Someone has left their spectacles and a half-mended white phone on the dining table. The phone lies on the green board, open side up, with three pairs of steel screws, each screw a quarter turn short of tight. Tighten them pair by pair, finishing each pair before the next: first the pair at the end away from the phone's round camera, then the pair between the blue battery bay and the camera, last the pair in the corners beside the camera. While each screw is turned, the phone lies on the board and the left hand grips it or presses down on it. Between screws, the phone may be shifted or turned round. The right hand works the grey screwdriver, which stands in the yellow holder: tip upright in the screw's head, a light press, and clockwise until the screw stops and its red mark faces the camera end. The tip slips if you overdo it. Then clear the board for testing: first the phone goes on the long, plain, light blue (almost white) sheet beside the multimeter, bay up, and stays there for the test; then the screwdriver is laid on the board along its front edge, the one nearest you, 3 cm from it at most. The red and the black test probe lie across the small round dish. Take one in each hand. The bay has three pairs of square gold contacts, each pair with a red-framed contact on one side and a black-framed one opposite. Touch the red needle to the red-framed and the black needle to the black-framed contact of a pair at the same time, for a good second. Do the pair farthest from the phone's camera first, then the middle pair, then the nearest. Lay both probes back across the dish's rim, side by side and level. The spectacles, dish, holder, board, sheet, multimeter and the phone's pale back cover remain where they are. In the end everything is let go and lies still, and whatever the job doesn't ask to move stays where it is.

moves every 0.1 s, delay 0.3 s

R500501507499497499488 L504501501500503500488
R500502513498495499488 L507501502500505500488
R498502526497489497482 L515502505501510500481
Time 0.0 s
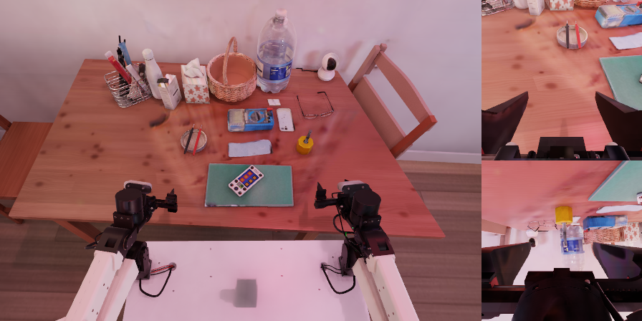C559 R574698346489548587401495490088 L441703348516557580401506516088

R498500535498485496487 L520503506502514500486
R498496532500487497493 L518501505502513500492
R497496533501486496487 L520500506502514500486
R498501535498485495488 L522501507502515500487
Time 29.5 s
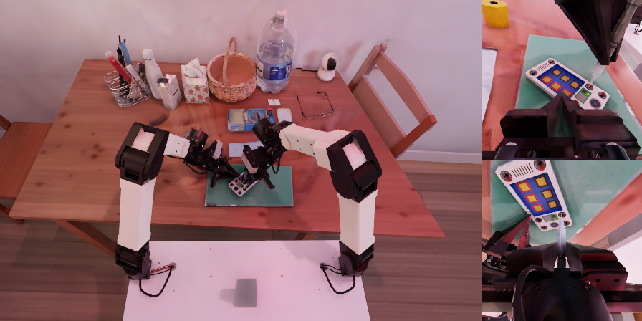C559 R508711355448582477541500409011 L504722367589542479515518597000

R502504502 L497508502501499504500
R502504502 L497508502501499504500
R502504502 L497508502501499504500
R502504502 L497508502501499504500
R502503501 L497508502501499504500
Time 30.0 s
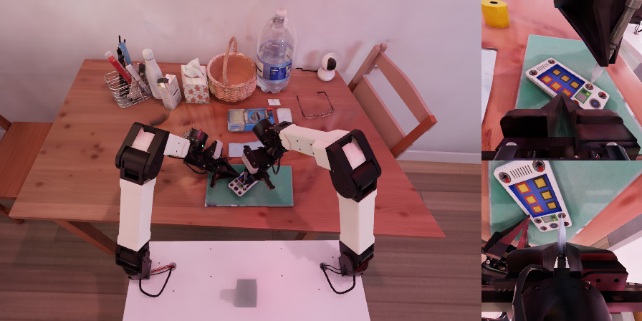C559 R508712355448582476541500409011 L504722367589542479515518597000

R501503501 L497508502501499504500
R501503501501508499490 L497508502501499504500
R501503502500517500490 L497508502501499504500
R500503502500523499490 L497508502501499504500
R500503503500524498490 L497508502501499504500
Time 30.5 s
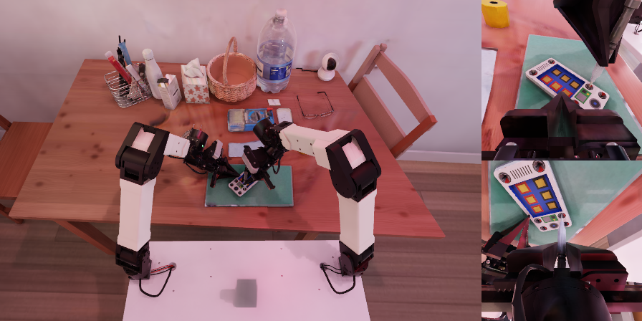C559 R508712355447581477541500409011 L504722367589542479515518597000

R501503504500525497490 L497508502501499504500
R501503504500526498490 L497508502501499504500
R502503504500526498490 L497508502501499504500
R502503504500526498490 L497508502501499504500
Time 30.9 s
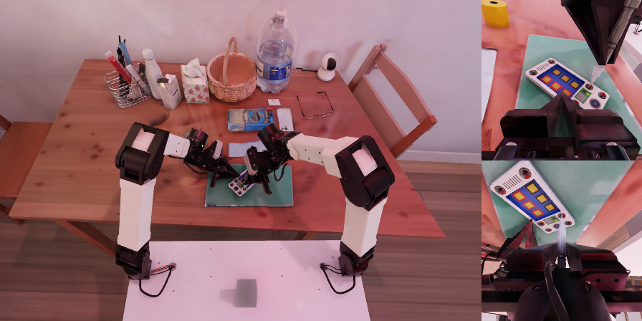C559 R508712355442581491517501401011 L504722367588542479515518597000

R502503504500526497490 L497508502501499504500
R502503504499526498490 L497508502501499504500
R502503504499526498490 L497508502501499504500
R503503504500526498490 L497508502501499504500
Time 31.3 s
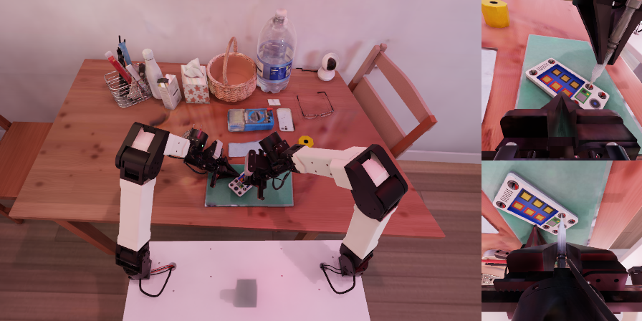C559 R508712355442581508487501401011 L504722367588542479515518597000

R503503503500527498490 L497508502501499504500
R503503503500527499490 L497508502501499504500
R503503503500527499490 L497508502501499504500
R503503502499526499490 L497508502501499504500
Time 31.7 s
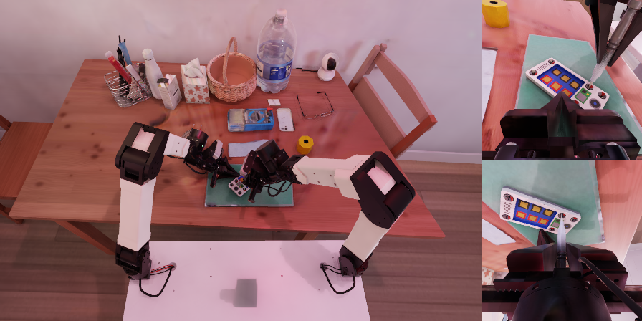C559 R507712355448582524459501409011 L504722367588542479515518597000

R504503502499526500490 L497508502501499504500
R504503501499525500490 L497508502501499504500
R504503501499525500490 L497508502501499504500
R504503500499526500490 L497508502501499504500
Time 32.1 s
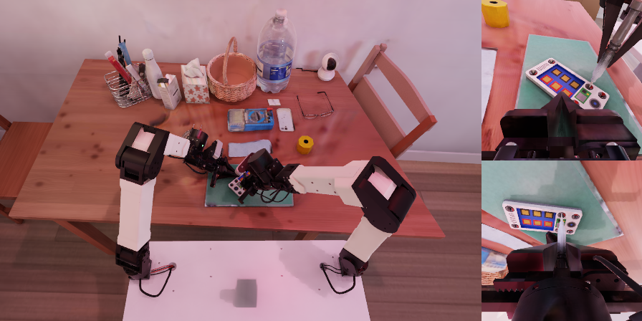C559 R507712355459582540434503425011 L504722367588542479515518597000

R504503500498526500490 L497508502501499504500
R504503500498526500490 L497508502501499504500
R504503500498522501490 L497508502501499504500
R504502500499519501490 L497508502501499504500
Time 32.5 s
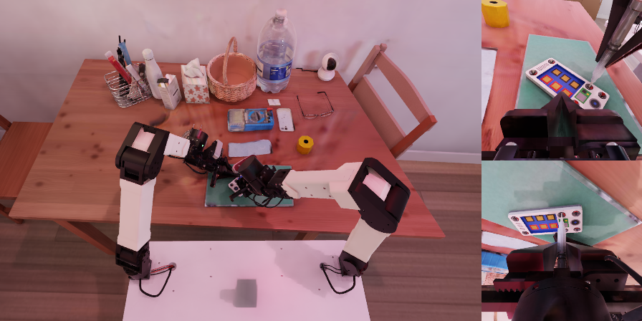C559 R506712355473582550415504448011 L504722367588542479515518597000

R503494501499513501490 L497508502501499504500
R503485501499509501490 L497508502501499504500
R502483501499497500490 L497508502501499504500
R500485501500486500490 L497508502501499504500
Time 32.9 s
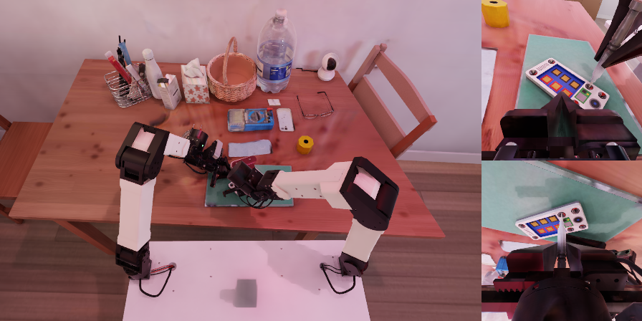C559 R506712355486582555405503470011 L504722367588542479515518597000

R497490502500479501490 L497508502501499504500
R494493501500476502490 L497508502501499504500
R492494502501476502490 L497508502501499504500
R491493502501476502490 L497508502501499504500
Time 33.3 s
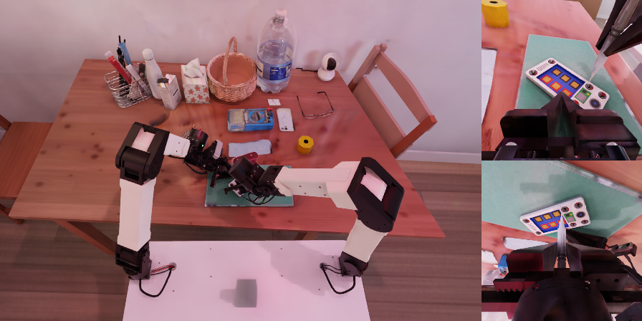C559 R508708356483583553407504465011 L504722367588542479515518597000

R490493502501475502490 L497508502501499504500
R490493502501475502490 L497508502501499504500
R490493502501475503490 L497508502501499504500
R490494503501475503490 L497508502501499504500
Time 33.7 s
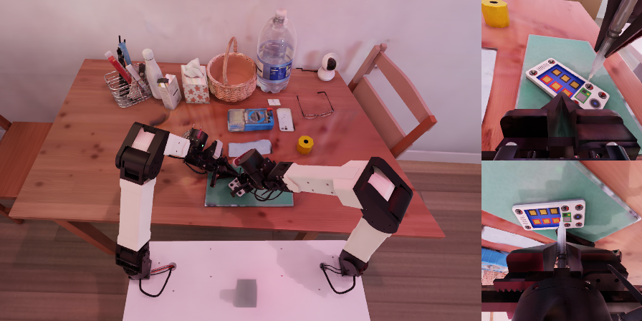C559 R507708356469584545420503439011 L504722367588542479515518597000

R489494503501475503490 L497508502501499504500
R489494502501475502490 L497508502501499504500
R490494501500475502490 L497508502501499504500
R492495500500475502490 L497508502501499504500
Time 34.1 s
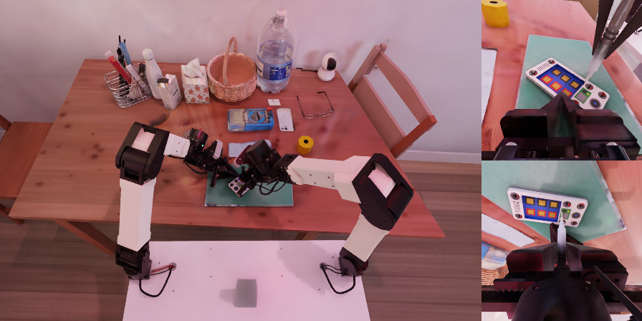C559 R505708358457584534441502419011 L504722367588542479515518597000

R492495499500475502490 L497508502501499504500
R492495499500475502490 L497508502501499504500
R493495498499475502490 L497508502501499504500
R494495497499475502490 L497508502501499504500
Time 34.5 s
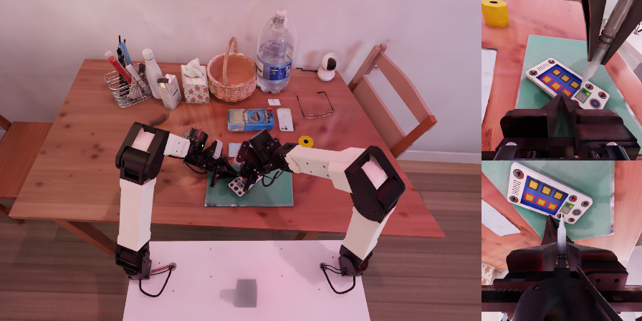C559 R503708360448583520467502406011 L504722367588542479515518597000

R495495496499475502490 L497508502501499504500
R496495495499475502490 L497508502501499504500
R497496494499475502490 L497508502501499504500
R498497492498475502490 L497508502501499504500
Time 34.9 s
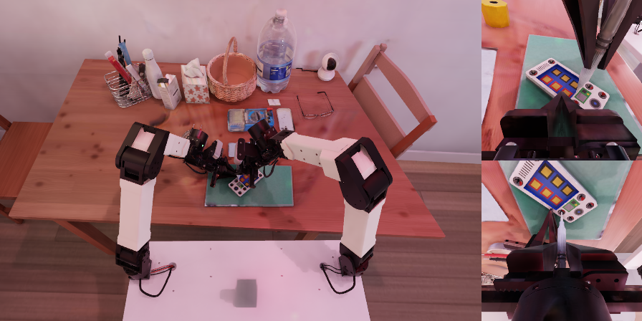C559 R502708362445583503496502400011 L504722367588542479515518597000

R498497492498484502490 L497508502501499504500
R499496493498493502490 L497508502501499504500
R498494495498498502490 L497508502501499504500
R497493496498499503490 L497508502501499504500
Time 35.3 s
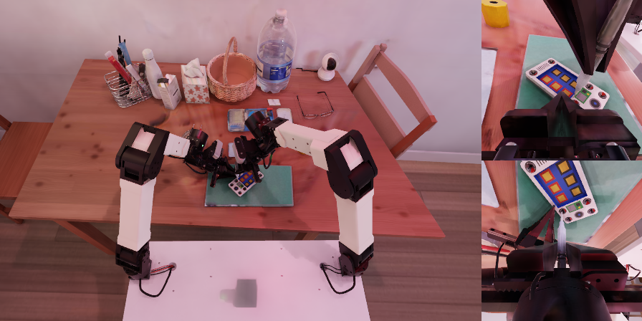C559 R501709363447584488524501403011 L504722367588542479515518597000

R497494497498499503490 L497508502501499504500
R497494497498499503490 L497508502501499504500
R498495498 L497508502501499504500
R499497498 L497508502501499504500
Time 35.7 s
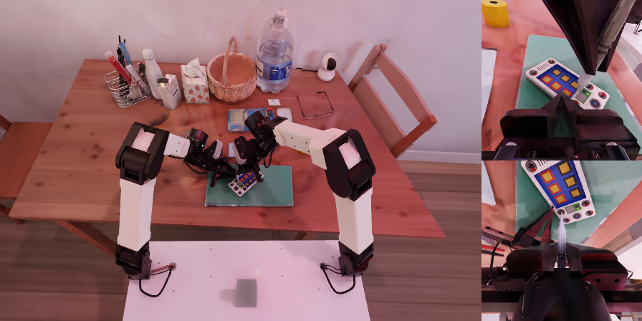C559 R501709362447583486528501404011 L504722367588542479515518597000

R499498499 L497508502501499504500
L497508502501499504500
L497508502501499504500
R500499503500494501490 L497508502501499504500
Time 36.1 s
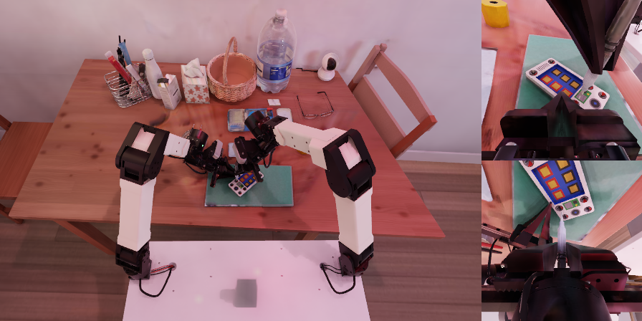C559 R501708361445582484529500404011 L504722367588542479515518597000

R500499505499488503490 L497508502501499504500
R501504503499488502490 L497508502501499504500
R502508498499491500490 L497508502501499504500
R501509497499495500490 L497508502501499504500
R501510498 L497508502501499504500
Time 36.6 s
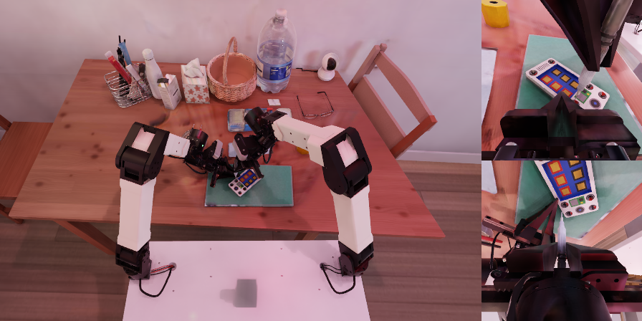C559 R500707364445581480536501407011 L504722367588542479515518597000

R501509499 L497508502501499504500
R501510500 L497508502501499504500
R501510500 L497508502501499504500
R501510500 L497508502501499504500
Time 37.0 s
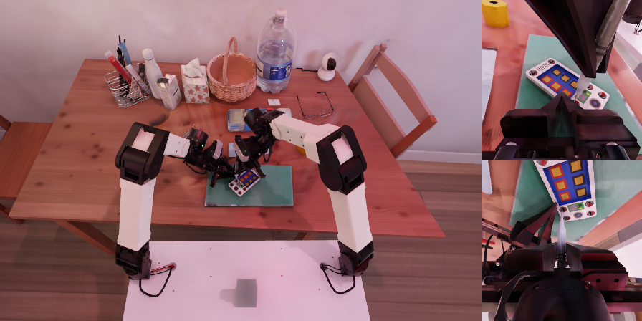C559 R501709363446580476542501409011 L504722367588542479515518597000

R501507501 L497508502501499504500
R501505501 L497508502501499504500
R501504501 L497508502501499504500
R501504501 L497508502501499504500
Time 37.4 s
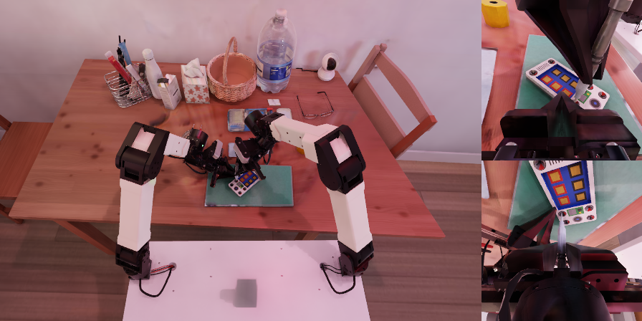C559 R501711363445580475542500409011 L504722367588542479515518597000

R501504501 L497508502501499504500
R501504501 L497508502501499504500
R502504501 L497508502501499504500
R502503501 L497508502501499504500
R501503501 L497508502501499504500
R501503501 L497508502501499504500
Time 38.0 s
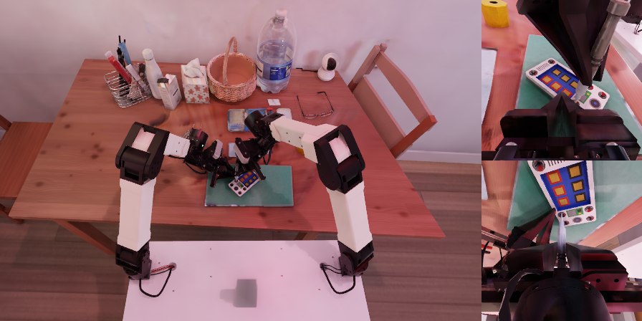C559 R501712363445580475542500409011 L504722367588542479515518597000

R501502501 L497508502501499504500
R501502501 L497508502501499504500
R501502501 L497508502501499504500
R501502501 L497508502501499504500
L497508502501499504500
L497508502501499504500
R501502501501509498490 L497508502501499504500
R500502501501517498490 L497508502501499504500
R500502502501523497490 L497508502501499504500
R501502503500524497490 L497508502501499504500
R501502503500525497490 L497508502501499503500
R501502503499525498490 L497508502501499504500
R501502503499526498490 L497508502501499504500
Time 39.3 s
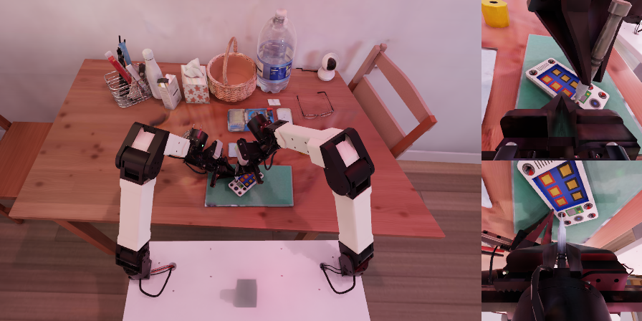C559 R501712362441580486524501403011 L504722367588542479515518597000

R502502503499526498490 L497508502501499504500
R502502502499526498490 L497508502501499504500
R502502502499525498490 L497508502501499504500
R502502502499526498490 L497508502501499504500
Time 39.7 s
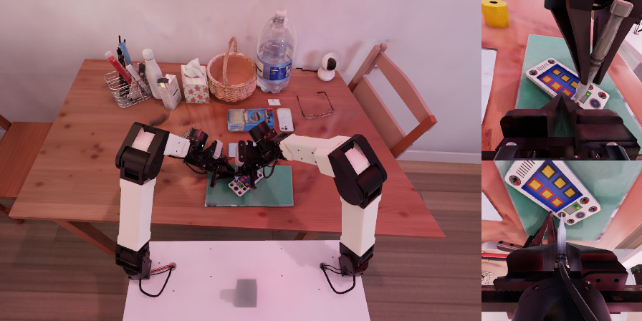C559 R500712362441580504495501400011 L504722367588542479515518597000

R502502502499526499490 L497508502501499504500
R503501502499526499490 L497508502501499504500
R503501501499525499490 L497508502501499504500
R503502501499525499490 L497508502501499504500
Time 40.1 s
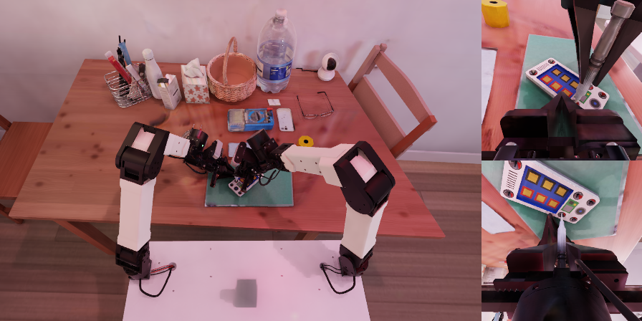C559 R500712362445581521466501406011 L504722367588542479515518597000

R503502501499525499490 L497508502501499504500
R503502501499526500490 L497508502501499504500
R503502500499526500490 L497508502501499504500
R503502500499525500490 L497508502501499504500
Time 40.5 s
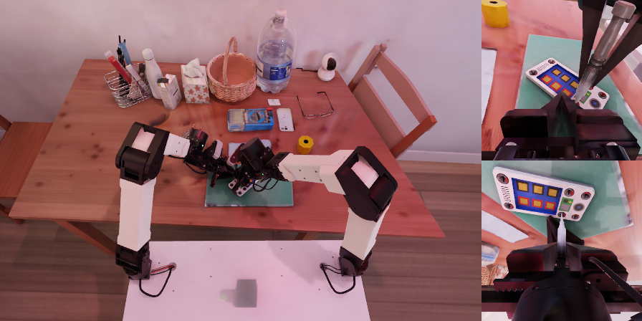C559 R500712362455582536439502420011 L504722367588542479515518597000

R504502500499525500490 L497508502501499504500
R504502500499525500490 L497508502501499504500
R504502500499525500490 L497508502501499504500
R503501500499522500490 L497508502501499504500
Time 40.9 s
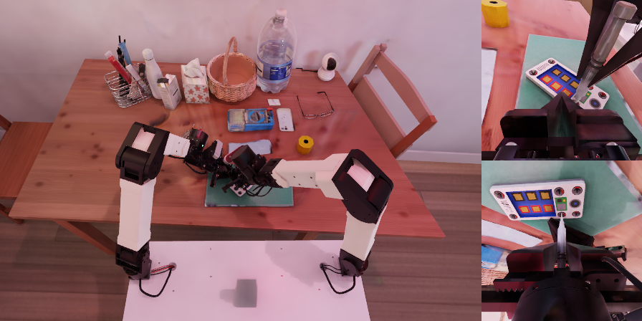C559 R499712362468581549418503442011 L504722367588542479515518597000

R503501500499519501490 L497508502501499504500
R503492501499513501490 L497508502501499504500
R503483502499509501490 L497508502501499504500
R502482500499496500490 L497508502501499504500
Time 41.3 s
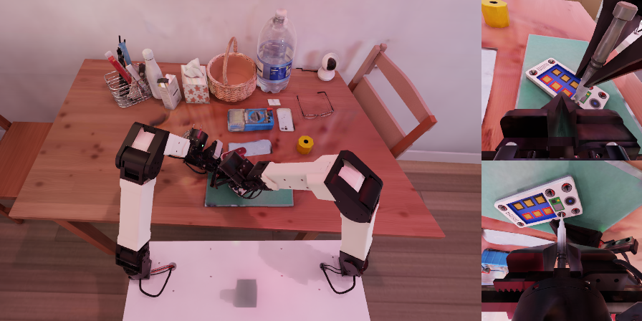C559 R499712363483581556406504466011 L504722367588542479515518597000

R500484499500485501490 L497508502501499504500
R497489496499478502490 L497508502501499504500
R495492494500476502490 L497508502501498504500
R494493493500475502490 L497508502501498504500
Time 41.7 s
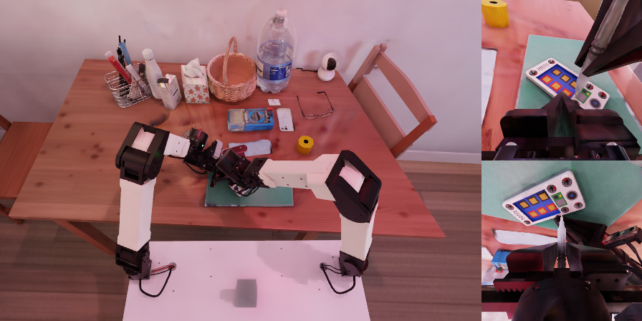C559 R500709363487582556404505471011 L504722367588542479515518597000

R494493492500475503490 L497508502501499504500
R494492491500475503490 L497508502501499504500
R494492490500474503490 L497508502501499504500
R495492489500474503490 L497508502501499504500
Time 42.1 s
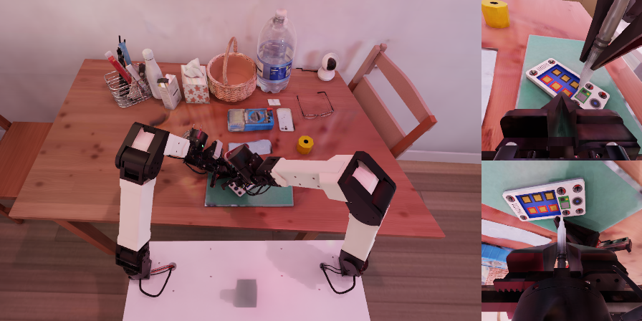C559 R502708362473583549416504446011 L504722367589542479515517597000

R495492488500474503490 L497508502501499504500
R495491487500474503490 L497508502501499504500
R496492486500474503490 L497508502501499504500
R497493486500475503490 L497508502501499504500
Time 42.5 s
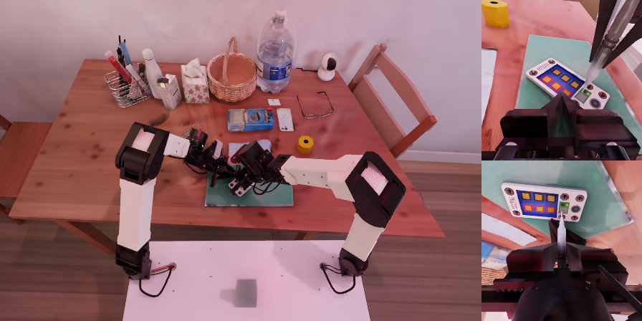C559 R503708359460583538435503424011 L504722367589542479515517597000

R497493485500475503490 L497508502501499504500
R497492486500474503490 L497508502501499504500
R497492486499474503490 L497508502501499504500
R497493489499482503490 L497508502501499504500
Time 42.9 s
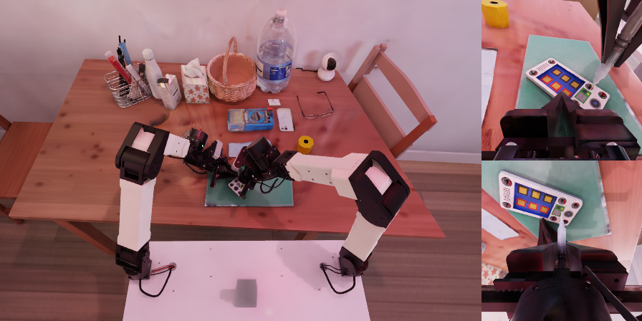C559 R503708356450583524460503409011 L504722367589542479515517597000

R497494489499482503490 L497508502501499504500
R497493489499479503490 L497508502501499504500
R497493488498476503490 L497508502501499504500
R498493487498475503490 L497508502501499504500
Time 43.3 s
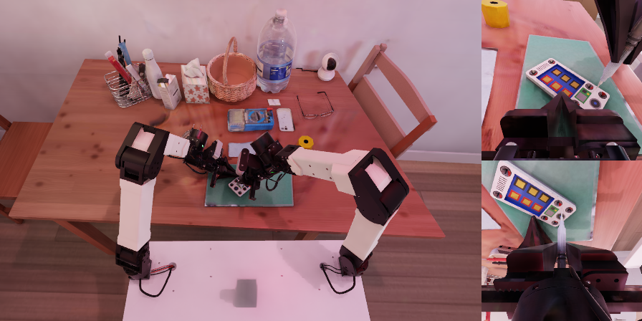C559 R504708353446583511484502401011 L504722367589542479515517597000

R498494488498475503490 L497508502501499504500
R498495489498475503490 L497508502501499504500
R498495490498483504490 L497508502501499504500
R498493491498491504490 L497508502501499504500
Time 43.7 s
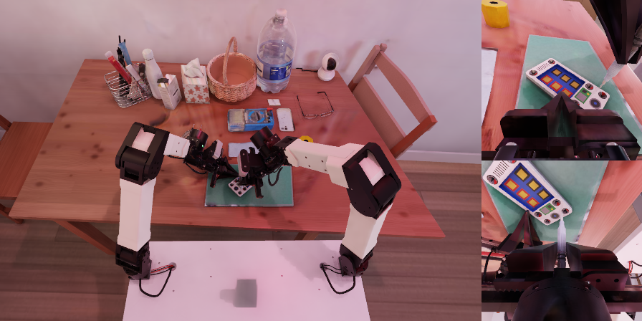C559 R504708352445584496510501401011 L504722367589542479515517597000

R496492493498497504490 L497508502501499504500
R496492495498498503490 L497508502501499504500
R496492495498499503490 L497508502501499504500
R496492495498499503490 L497508502501499504500
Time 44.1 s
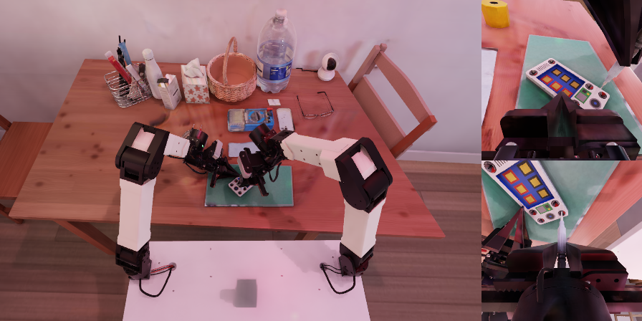C559 R505709351447583486527501404011 L504722367589542479515517597000

R496493496498499503490 L497508502501499504500
R498495497 L497508502501499504500
R499497498 L497508502501499504500
R499498499 L497508502501499504500
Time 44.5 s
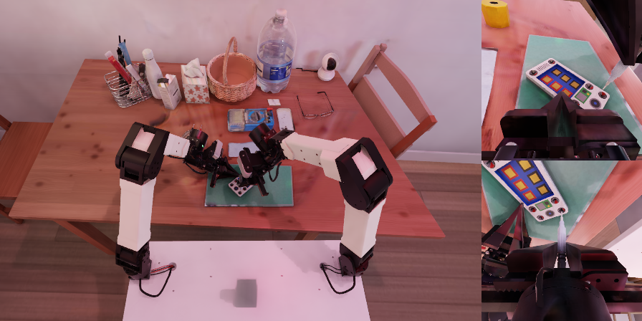C559 R504708351445582485528501404011 L504722367589542479515517597000

L497508502501499504500
L497508502501499504500
L497508502501499504500
L497508502501499504500
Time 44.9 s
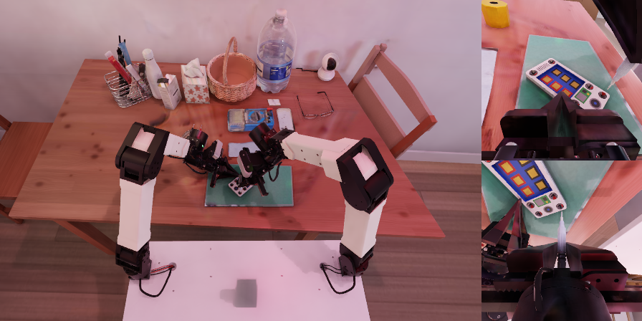C559 R504707350444581484529501404011 L504722367589542479515517597000

R500501503499494502490 L497508502501499504500
R500502505499488503490 L497508502501499504500
R502506503499489502490 L497508502501499504500
R503507499499491500490 L497508502501499504500
R502508499500495500490 L497508502501499504500
R502509500 L497508502501499504500
R502509500 L497508501501499504500
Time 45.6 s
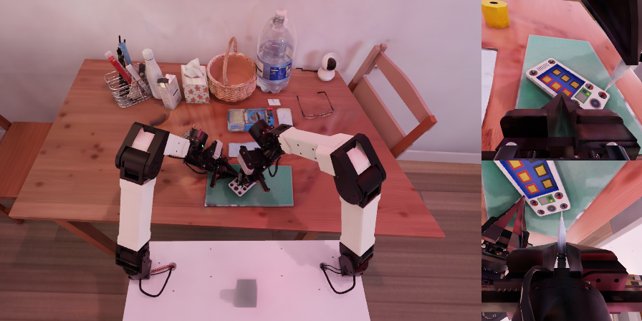C559 R503707352444580477539501408011 L504722367589542479515517597000

R502510501 L497508501501499504500
R502510501 L497508502501499504500
R502510501 L497508502501499504500
R502507501 L497508502501499504500
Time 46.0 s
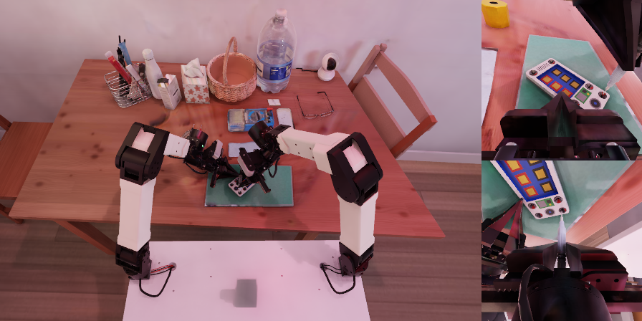C559 R504710351445580476542501409011 L504722367589542479515517597000

R502505501 L497508502501499504500
R502504501 L497508501501499504500
R502504502 L497508502501499504500
R502503502 L497508502501499504500
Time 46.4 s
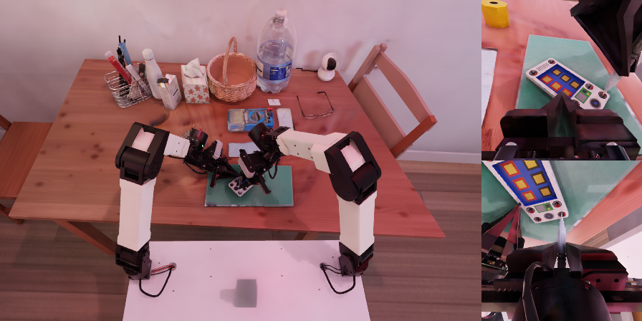C559 R504711351445579475542501409011 L504722367589542479515517597000

R501503501 L497508502501499504500
R501503501 L497508502501499504500
R501503501 L497508502501499504500
R501503501 L497508502501499504500
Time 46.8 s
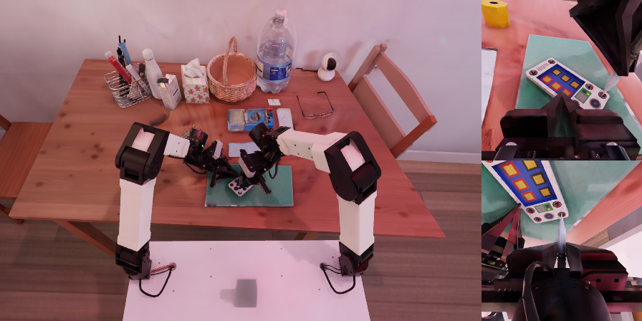C559 R504712351444579475542500409011 L504722367588542479515517597000

R501502501 L497508502501499504500
R501502501500509499490 L497508502501499504500
R500503501500517498490 L497508502501499504500
R500503502500523498490 L497508502501499504500
R501503504500525497490 L497508502501499504500
R502502504500525497490 L497508502501499504500
R502502504500525497490 L497508502501499504500
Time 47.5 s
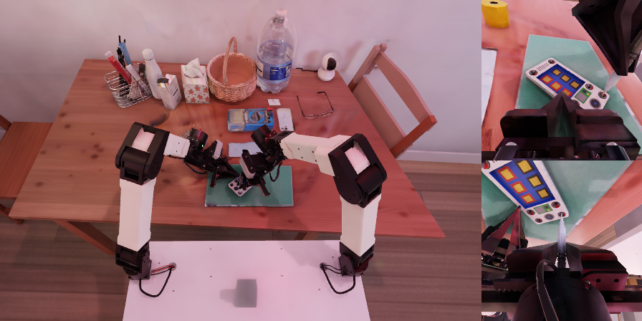C559 R504712351441578482531501405011 L504722367588542479515517597000

R502502504500526498490 L497508502501499504500
R501502503499526499490 L497508502501499504500
R501502503499526499490 L497508502501499504500
R502502503499526499490 L497508502501499504500
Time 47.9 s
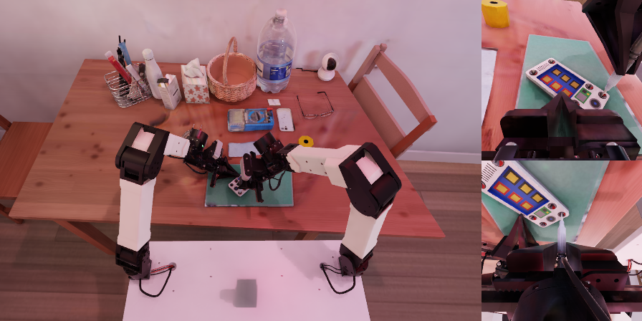C559 R504712351439579499503501400011 L504722367588542479515517597000

R502502503499526498490 L497508502501499504500
R502502503499526499490 L497508502501499504500
R503502503499526499490 L497508502501499504500
R503502502499526499490 L497508502501499504500
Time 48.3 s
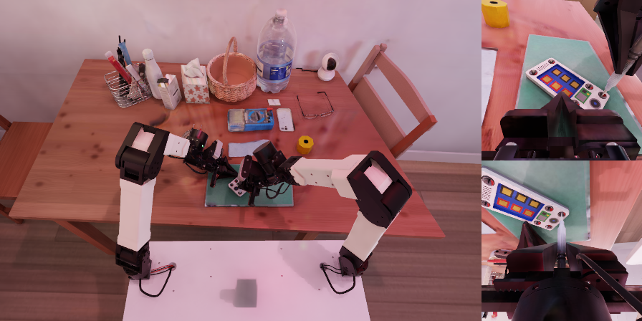C559 R503712351442580517473501404011 L504722367588542479515517597000

R503502502499526500490 L497508502501499504500
R503502501499526500490 L497508502501499504500
R503502501499525500490 L497508502501499504500
R503502501499525500490 L497508502501499504500
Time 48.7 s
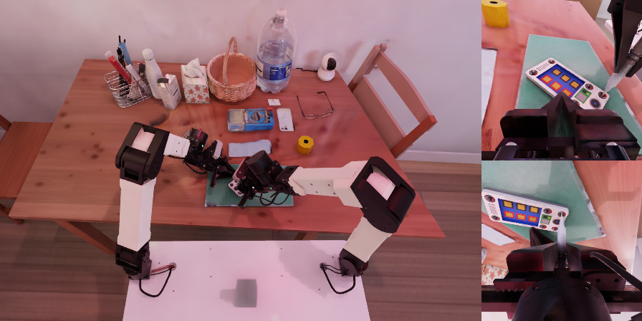C559 R503712351451580534446502416011 L504722367588542479515518597000

R503502501499525500490 L497508502501499504500
R503502500499526500490 L497508502501499504500
R504503500499526500490 L497508502501499504500
R504503500499525501490 L497508502501499503500
